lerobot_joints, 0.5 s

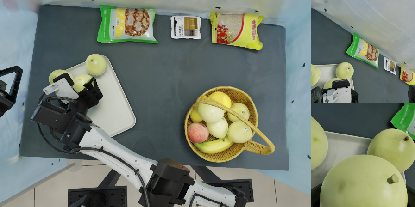R joints 60 150 134 -39 40 18, 403 249 76, 78 5 -63, 33 -88 34, 77. L joints 30 81 87 -50 39 -14, 368 316 332, 80 -27 -53, 13 -79 60, 92. Camera 268 24 711, 10 -3 -99, -5 -100 2
{"right_j1.pos": 60.0, "right_j2.pos": 150.2, "right_j3.pos": 133.8, "right_j4.pos": -39.1, "right_j5.pos": 40.3, "right_j6.pos": 17.8, "right_grip.pos": 79, "left_j1.pos": 29.5, "left_j2.pos": 80.8, "left_j3.pos": 87.2, "left_j4.pos": -49.7, "left_j5.pos": 39.2, "left_j6.pos": -14.4, "left_grip.pos": 94}

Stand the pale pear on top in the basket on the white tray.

{"right_j1.pos": 60.2, "right_j2.pos": 150.0, "right_j3.pos": 130.2, "right_j4.pos": -35.9, "right_j5.pos": 40.2, "right_j6.pos": 18.2, "right_grip.pos": 73, "left_j1.pos": 29.5, "left_j2.pos": 80.8, "left_j3.pos": 87.2, "left_j4.pos": -49.7, "left_j5.pos": 39.2, "left_j6.pos": -14.4, "left_grip.pos": 95}
